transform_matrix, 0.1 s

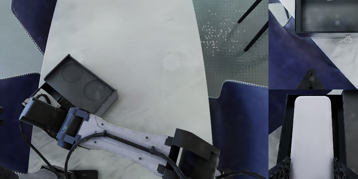R 210 261 125, 37 51 -78, 80 -61 -1, 49. L 175 426 131, 39 -26 -88, -63 -78 -5, 0. Camera 63 12 725, 35 -1 -94, -1 -100 1
right matrix: 0.477 0.796 0.373 0.210 0.613 -0.606 0.507 0.261 0.630 -0.013 -0.777 0.125; gripper: 0.049
left matrix: 0.671 -0.630 0.392 0.175 -0.574 -0.775 -0.263 0.426 0.470 -0.048 -0.881 0.131; gripper: 0.000

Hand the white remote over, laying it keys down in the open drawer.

right matrix: 0.484 0.784 0.389 0.215 0.613 -0.621 0.489 0.264 0.625 0.001 -0.781 0.111; gripper: 0.006
left matrix: 0.683 -0.624 0.379 0.171 -0.539 -0.781 -0.315 0.418 0.493 0.010 -0.870 0.123
